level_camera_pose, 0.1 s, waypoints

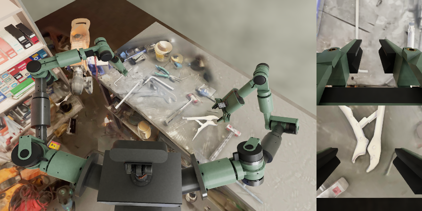R 354 990 499, -33 94 -6, -20 0 98, 73. L -202 992 794, 18 96 22, 79 0 -61, 26. Camera 1072, 2 87 49, 100 -2 0
R589747375467594494480500598073 L449748449518596522579500439026

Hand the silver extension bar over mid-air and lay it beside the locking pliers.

R589747375468594493481500598075 L450748418518595526582500442043
